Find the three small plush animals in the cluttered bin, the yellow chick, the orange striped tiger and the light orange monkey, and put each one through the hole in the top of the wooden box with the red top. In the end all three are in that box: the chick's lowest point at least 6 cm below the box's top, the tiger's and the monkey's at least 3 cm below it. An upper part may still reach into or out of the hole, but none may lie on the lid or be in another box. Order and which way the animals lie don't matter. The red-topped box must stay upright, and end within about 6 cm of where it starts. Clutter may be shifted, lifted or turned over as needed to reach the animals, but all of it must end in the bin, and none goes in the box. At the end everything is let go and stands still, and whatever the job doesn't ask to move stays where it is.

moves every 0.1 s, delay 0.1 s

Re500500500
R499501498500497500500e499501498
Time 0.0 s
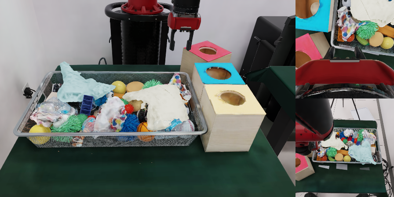C537 R529585432497599487597506522046e531422469

R498502496501494501500e499502496
R496503496502494501500e498503494
R496504492501491501500e497504493
R494505491501489501500e496505491
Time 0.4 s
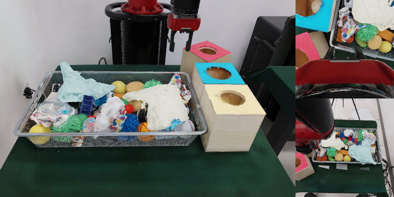C537 R528586430497599488595507531046e530423468

R493506490502487502500e496506490
R492506489502486502500e495507489
R492507486502483501500e495508488
R492508487503483501500e494509487
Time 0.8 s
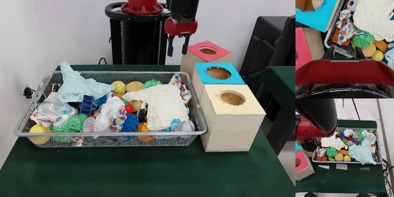C537 R526588426497599490585508552046e529426464

R490508488503484501500e494509487
R490508486502482501500e493509487
R489509487502482501500e493510487
R489509486503480501500e493511486
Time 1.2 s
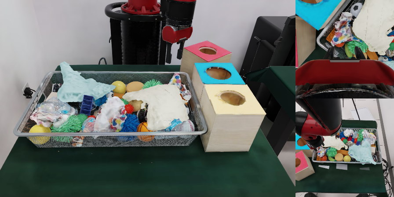C537 R523590421497600493566507574046e527429459

R489509486503481501500e493511486
R490509486502481501500e493511487
R490509487502481500500e493511487
R490509488502482500500e493511488
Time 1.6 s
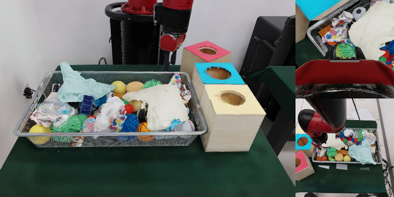C537 R519594416498600495540505592046e524433454

R489509489502484500500e492510488
R490509489502484500500e493510489
R491508490502485500500e493510490
R492507491502486499500e494509491
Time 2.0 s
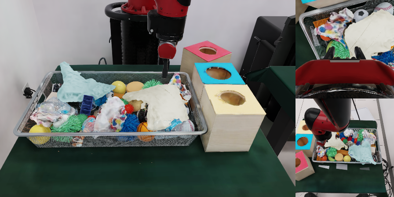C537 R516597412499600498514502599046e522437450

R492506492501488499500e495508492
R493506494501491500500e495507493
R494505495501492500500e496505494
R496503495500494499500e497504496
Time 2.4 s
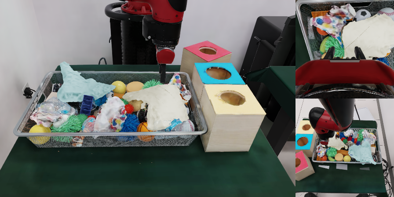C537 R513599409499600500496500600046e520439447

R498502498500498500500e498502498
R498502501e499501499
hold
hold
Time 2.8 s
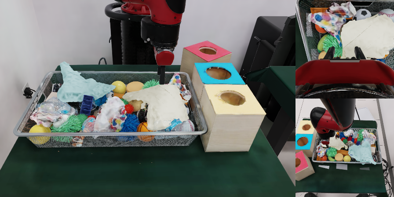C537 R513600408499600500492500600046e520440446

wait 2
R500504499
R500508500
R500509500
R500509500
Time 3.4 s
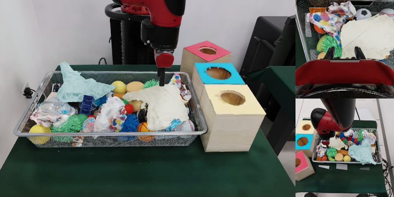C537 R513602408500600500492500600046e519442445

R500508500
R500507500
R500506500
R500506500
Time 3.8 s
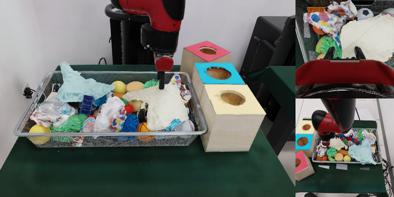C537 R513604408500600500492500600046e519444444

R500505500
R500505500
R500504500
R500504500
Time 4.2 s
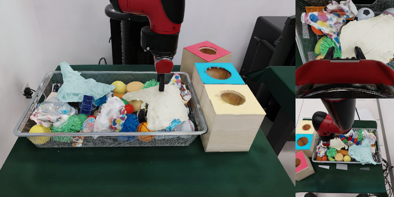C537 R513606408500600500492500600046e519445443

R500504500
R500503500
R500503500
R500503500
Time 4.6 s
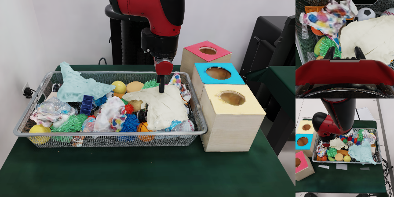C537 R513608408500600500492500600046e518446442

R500503500
R500503500
R500503500
R500503500
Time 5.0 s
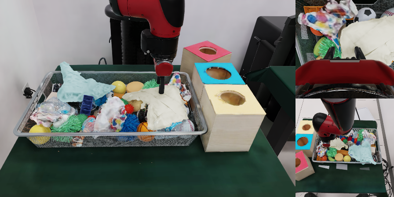C537 R513609408500600500492500600046e518447441

R500503500
R499503500
R499503500
R500502500
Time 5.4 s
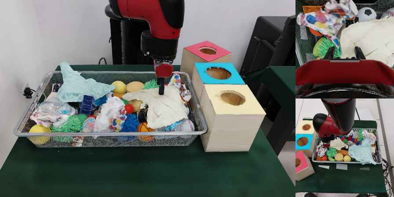C537 R513610408500600500492500600046e518448441

hold
hold
hold
hold
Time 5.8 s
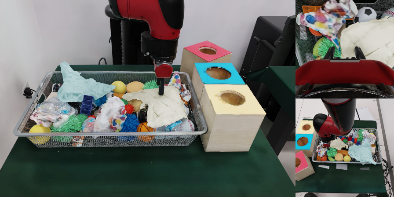C537 R513610408500600500492500600046e518448441

R500501501500500500460
R500501501500500500460
R500501502501500500468
R499501505502500500479
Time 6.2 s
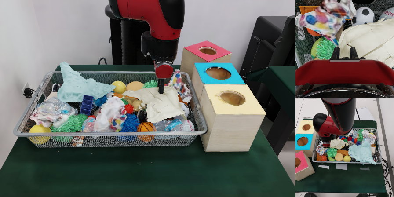C537 R513610406500600498492502600020e518448440

R499501506502500500482
R499502507502499500486
R500502507502499500488
R500502507501500500489
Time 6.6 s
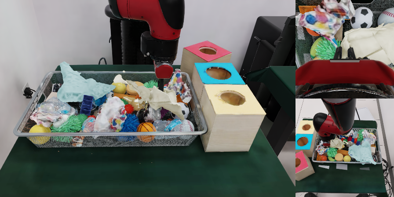C537 R513609406500600499492501600012e518448440

R499502507501500500489
R500502508
R500502508
R500502508
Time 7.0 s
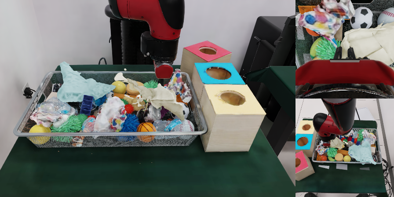C537 R513610406500600498493502600012e518448440

R500502508
R500502508
R500502508
R499502507
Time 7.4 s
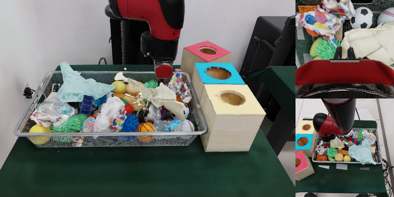C537 R513610406500600498493502600012e518448441

R499502507
R502480515
R505458522
R507449529
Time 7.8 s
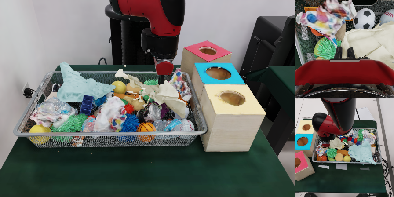C537 R513605409500600500492500600011e518444443

R508452531
R507473529
R504490520
R503500517
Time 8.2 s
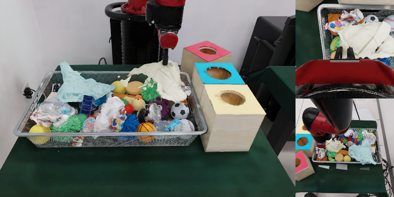C537 R516591420500600499492501600010e521431456

R504501516
R503500516
R502500510
R501503507
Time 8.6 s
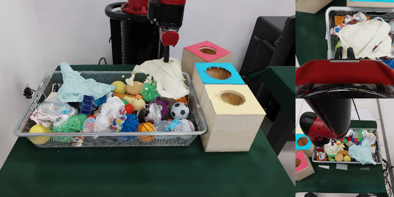C537 R517592425500600500492500600010e521430457

R500506506
R500508509
R501508509
R501507507
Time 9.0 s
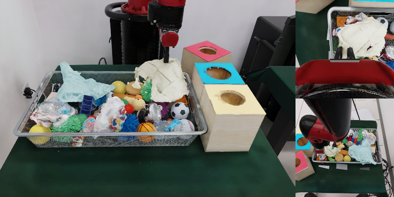C537 R517594427500600499492501600010e521431456

R501507507
R500506506
R500505506
R500505505
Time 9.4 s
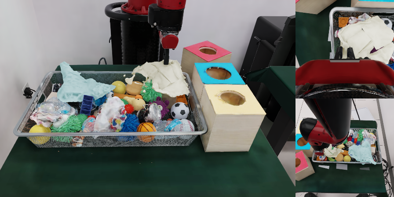C537 R517596429500600499492501600010e520432454

R501504505
R501504505
R500504505
R500503505
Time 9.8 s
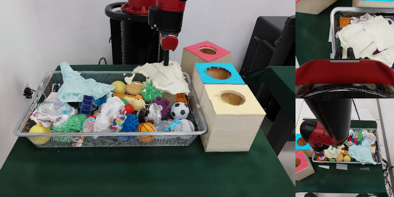C537 R518598430500600499492501600010e520433453

R500503504
R500502503
R500502504
R500502504
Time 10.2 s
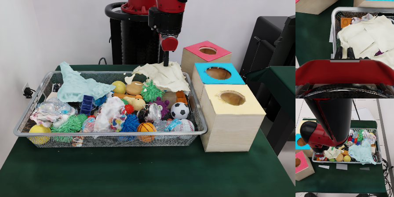C537 R518599431500600499492501600010e519434452

R500503504
R500502503
R501502503
R501502503
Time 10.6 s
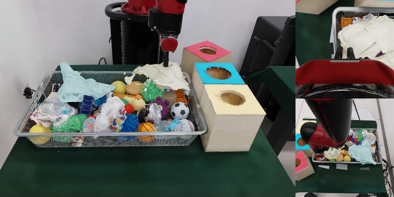C537 R518600431500600499492501600010e519434451

R501502504
R500502504
R500502504
R500502504
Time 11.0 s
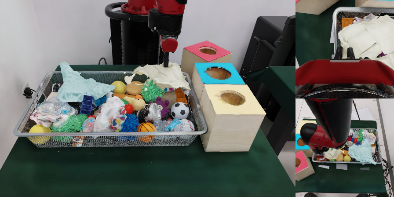C537 R518601432500600499492501600009e519435451

R500501503
R500501502
hold
hold
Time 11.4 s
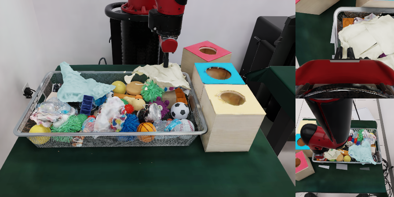C537 R518601432500600499492501600009e519435451

hold
R500500501500500500537
R500500501500500500537
R500500501501500500528
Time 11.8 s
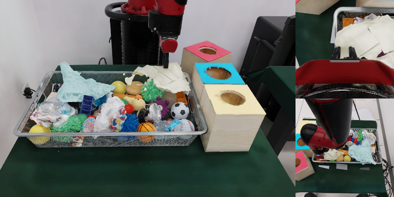C537 R518601432500600499492501600028e519435450

R500500501501500500508
hold
hold
hold
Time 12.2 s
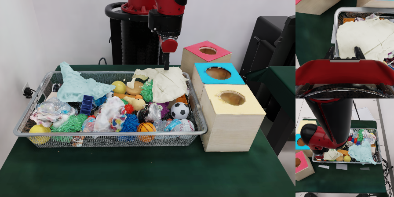C537 R518601433500600500492500600045e519435450

hold
hold
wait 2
R498482496500502500500
R496465493500505500500
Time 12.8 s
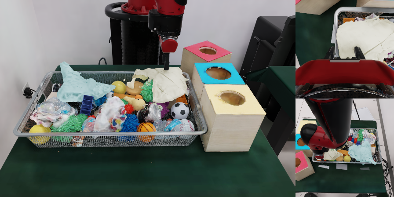C537 R518600433500600501493499600045e519434452

R489463482498512500500
R486471477498517500500
R483476474499518500500
R482477472499518501500
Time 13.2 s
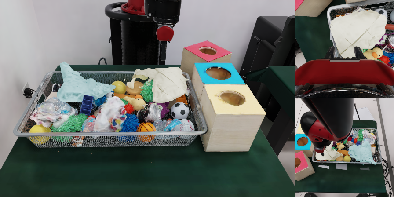C537 R514588427501600501511499599045e521427460

R489486482499510501500
R497495492
hold
hold
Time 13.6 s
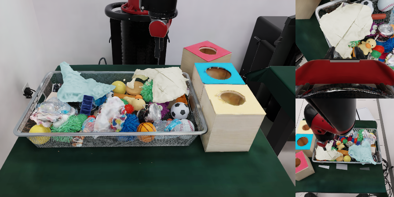C537 R510584421500600500523500597045e523426461

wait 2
R499501497500501500500e499501498
R496505490502504499500e497508490
R492510479505508499500e494517479
R487515469507512499500e490526470
R483520461507513499500e488533464
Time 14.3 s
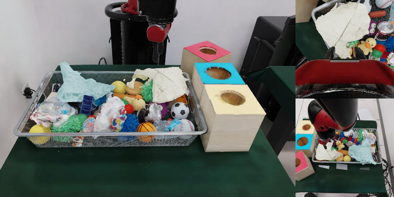C537 R509586416501600506532494595045e522430456

R481523459509514499500e487540461
R480526460510515500500e486545461
R479527461510515501500e485548463
R480526467510514501500e485548467
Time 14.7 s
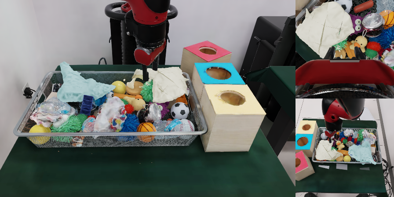C537 R503594401505598519552481584045e518445442

R481524471509513502500e486546472
R483521478508511502500e488540478
R487517484506508502500e491532484
R491511491503505501500e494520490
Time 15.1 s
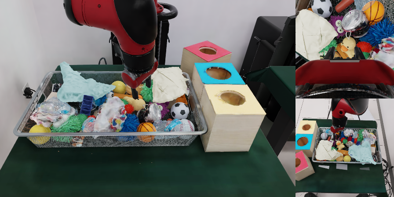C537 R498602391507595531566472570045e514461432

R495505496e497509496
R497501499
hold
hold
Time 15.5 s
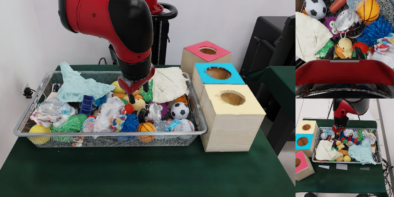C537 R496604390507594532568472567045e513465430

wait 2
R499503501500501500477
R499506502500501500477
R500507503501501500487
R500506504
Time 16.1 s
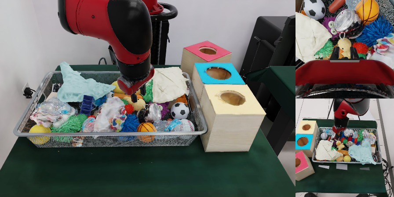C537 R496605390508594532569471567024e512466430

R500505502
R500505501
R500504501
R501503501499501500500
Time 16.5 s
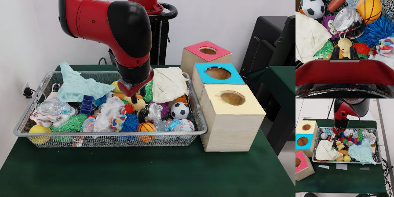C537 R496607391508594533569471566023e512467430

R501503501
R501503503
R501503501
R501503502
